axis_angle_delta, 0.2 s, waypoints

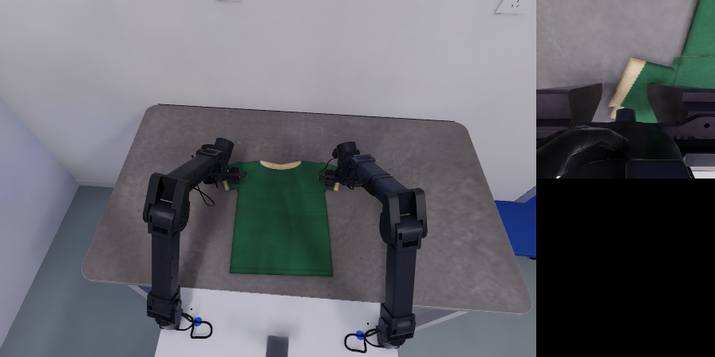R 500 -194 16, 36 3 -93, -8 100 0, 50. L 475 227 16, 33 3 -94, -7 100 1, 49. Camera -138 25 972, 55 4 -83, 8 -100 1

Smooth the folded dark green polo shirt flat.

right position: 0.1 -0.1 0.2; rotation: -0.99 -0.14 -0.01 0.6; gripper: 0.8
left position: 0.1 0.2 0.3; rotation: -0.31 -0.94 -0.12 0.1; gripper: 0.7
